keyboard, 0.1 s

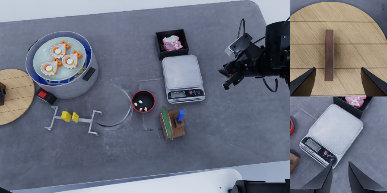R 233 554 332, -39 82 41, 74 1 67, 21. L -569 684 310, -8 86 51, 99 -1 17, 59. Camera 763, -2 92 40, 100 2 0

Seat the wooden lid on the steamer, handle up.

L> a2 f2 w1
